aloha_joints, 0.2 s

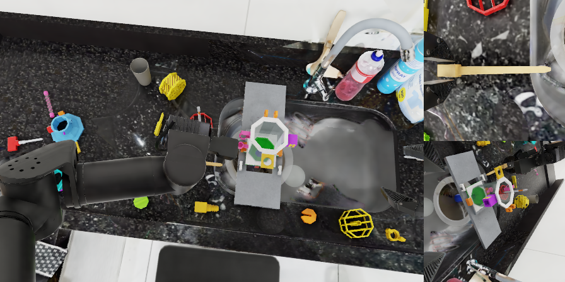R joints 3 -102 44 -107 -60 -27 29, 360 -310 211, 41 71 -57, 87 -49 1, 102. L joints -48 32 -88 -100 -47 74 -88, 372 185 25, -1 26 -97, -100 0 1, 27. Camera 160 48 884, 31 4 -95, 12 -99 0
[-0.840, 0.553, -1.533, -1.743, -0.816, 1.286, -1.539, 0.26, 0.059, -1.777, 0.763, -1.860, -1.047, -0.468, 0.503, 0.99]

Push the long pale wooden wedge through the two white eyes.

[-0.839, 0.555, -1.535, -1.746, -0.818, 1.288, -1.540, 0.32, 0.059, -1.777, 0.763, -1.860, -1.047, -0.468, 0.503, 1.00]
